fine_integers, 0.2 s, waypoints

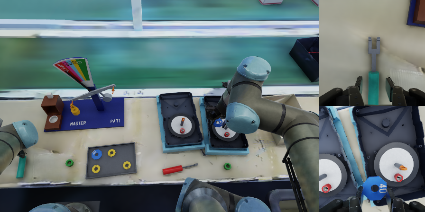R 332 -265 139, 0 0 -100, -27 -96 0, 42. L 242 525 53, 0 0 -100, 19 -98 0, 43. Camera 4 1 799, 53 -5 -85, -3 -100 4
33227,-26530,13946,31080,-4339,16,4160,24154,52525,5295,31230,2979,-24,4270

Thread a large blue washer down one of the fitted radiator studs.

34513,-32395,14290,31124,-4099,-105,129,24129,52512,5301,31234,2990,-42,4203
